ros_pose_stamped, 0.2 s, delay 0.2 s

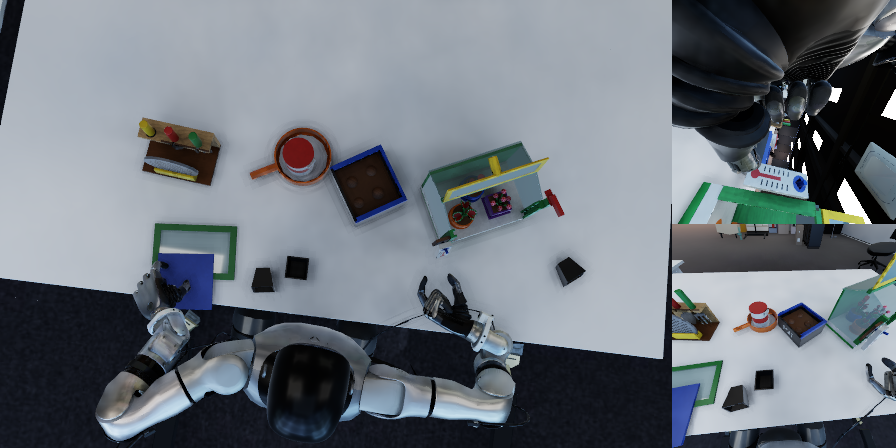R 219 -207 62, 95 29 7, 29 -96 3, 39, tips -14 -71 135, -14 -123 132, 0 -81 80, 14 -82 76, 29 -85 72. L 125 303 20, 48 -26 -84, 44 90 -2, 44, tips -9 64 136, -12 121 133, -1 80 80, 14 84 74, 31 84 74. Camera 85 -33 1461, 14 3 -99, 20 -98 0
right_pose: {position: {x: 0.2190, y: -0.2075, z: 0.0621}, orientation: {x: -0.672, y: -0.112, z: -0.725, w: 0.098}}
right_gripper: {position: 0.0386}
right_thumb: {thumb_x: -0.0137, thumb_y: -0.0708, thumb_z: 0.1353}
right_index: {index_x: -0.0138, index_y: -0.1229, index_z: 0.1324}
right_middle: {middle_x: -0.0001, middle_y: -0.0809, middle_z: 0.0802}
right_ring: {ring_x: 0.0142, ring_y: -0.0821, ring_z: 0.0758}
right_little: {little_x: 0.0290, little_y: -0.0847, little_z: 0.0724}
left_pose: {position: {x: 0.1254, y: 0.3032, z: 0.0198}, orientation: {x: 0.216, y: 0.933, z: -0.074, w: 0.277}}
left_gripper: {position: 0.0442}
left_thumb: {thumb_x: -0.0094, thumb_y: 0.0641, thumb_z: 0.1361}
left_index: {index_x: -0.0117, index_y: 0.1213, index_z: 0.1332}
left_middle: {middle_x: -0.0005, middle_y: 0.0804, middle_z: 0.0795}
left_ring: {ring_x: 0.0143, ring_y: 0.0836, ring_z: 0.0740}
left_little: {little_x: 0.0307, little_y: 0.0842, little_z: 0.0744}

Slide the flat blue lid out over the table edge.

right_pose: {position: {x: 0.2192, y: -0.2075, z: 0.0623}, orientation: {x: -0.672, y: -0.112, z: -0.726, w: 0.099}}
right_gripper: {position: 0.0404}
right_thumb: {thumb_x: -0.0134, thumb_y: -0.0716, thumb_z: 0.1351}
right_index: {index_x: -0.0136, index_y: -0.1223, index_z: 0.1324}
left_pose: {position: {x: 0.1072, y: 0.3054, z: 0.0098}, orientation: {x: 0.197, y: 0.944, z: -0.083, w: 0.250}}
left_gripper: {position: 0.0494}
left_thumb: {thumb_x: -0.0094, thumb_y: 0.0643, thumb_z: 0.1361}
left_index: {index_x: -0.0117, index_y: 0.1211, index_z: 0.1332}
left_ring: {ring_x: 0.0143, ring_y: 0.0836, ring_z: 0.0741}
